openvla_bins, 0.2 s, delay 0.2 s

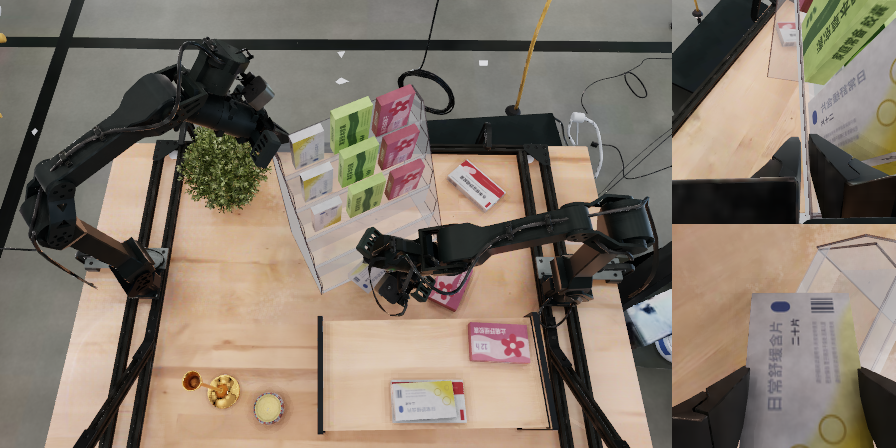R 86 93 1001, -47 18 87, -74 -62 -27, 53. L -93 -158 869, 72 15 68, 42 69 -59, 3. Camera 1058, -1 -40 -92

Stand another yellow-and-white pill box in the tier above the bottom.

115 122 116 169 137 89 148 128 128 128 128 128 128 0
